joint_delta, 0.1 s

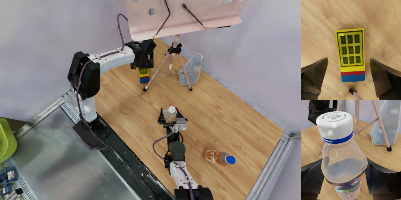R joints 46 110 36 80 0 4, 335 40 140, 69 72 11, 72 -69 -5, 69. L joints 0 115 90 -40 -22 -40, 459 358 76, 38 38 -84, 71 -70 0, 85. Camera 151 -2 750, 24 23 -94, 69 -73 0

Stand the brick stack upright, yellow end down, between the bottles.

R496508496502497501460 L497518508502483487501
